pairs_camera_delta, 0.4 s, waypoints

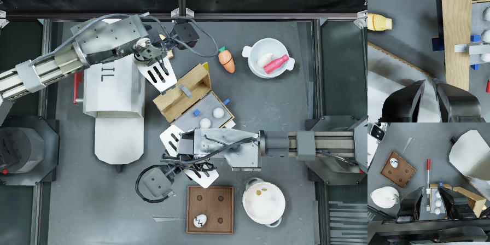R -1 97 686, -17 29 94, -65 -75 11, 35. L -71 -113 684, 7 19 98, 54 82 -20, 9. Camera 851, 1 -11 -99

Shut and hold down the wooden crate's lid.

R: position x=-36 y=+36 z=+18 rotation rx=+11.2 ry=+10.7 rz=-0.1 grip=-1 | L: position x=+32 y=-18 z=+19 rotation rx=-2.5 ry=-3.3 rz=-5.6 grip=-9
